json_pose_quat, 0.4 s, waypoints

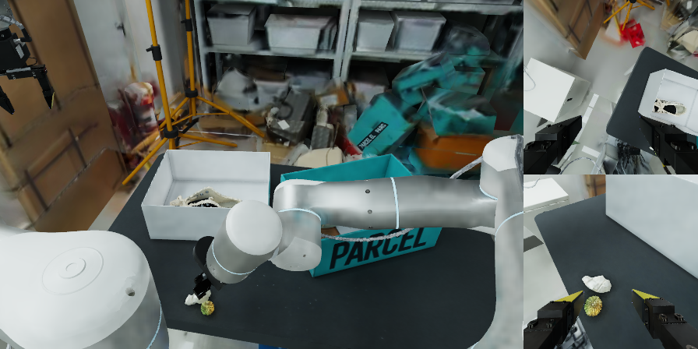R 528 222 75, 24 36 -90, 83 -56 -1, 66. L 714 721 425, 1 -3 -100, 46 -89 3, 84. Camera 64 5 830, 77 15 -63, 19 -98 0
{"right": {"position": [0.528, 0.222, 0.075], "rotation": [0.108, -0.861, -0.458, -0.194], "gripper": 0.066}, "left": {"position": [0.714, 0.721, 0.425], "rotation": [0.014, 0.972, 0.235, 0.003], "gripper": 0.084}}

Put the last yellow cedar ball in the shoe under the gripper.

{"right": {"position": [0.491, 0.211, 0.062], "rotation": [0.110, -0.861, -0.447, -0.215]}}
